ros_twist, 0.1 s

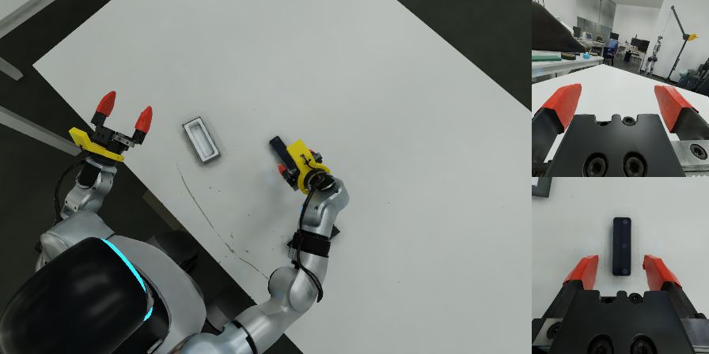R 368 11 53, 13 65 -75, 99 -16 2, 52. L 199 304 161, 93 36 12, 32 -92 22, 87. Camera 204 -79 811, 13 13 -98, 71 -71 0

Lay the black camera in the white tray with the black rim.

right_twist: {linear: {x: 0.008, y: 0.025, z: -0.076}, angular: {x: -0.02, y: 0.01, z: -0.03}}
right_gripper: {position: 0.052}
left_twist: {linear: {x: 0.000, y: 0.000, z: 0.000}, angular: {x: 0.00, y: 0.00, z: 0.00}}
left_gripper: {position: 0.087}
